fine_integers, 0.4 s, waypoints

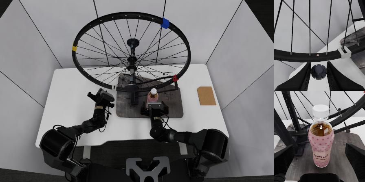R 320 -97 185, 91 -1 -42, -1 -100 -1, 98. L 405 193 197, 96 -1 -27, -18 -75 -63, 28. Camera -81 11 1035, 50 -2 -87, -4 -100 0
31985,-9699,18536,-26439,212,-16945,9818,40525,19289,19693,-20700,7838,-15750,2808

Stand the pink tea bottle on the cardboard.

31985,-9774,18155,-26699,234,-16955,9920,41107,20296,19989,-19960,8166,-15222,0
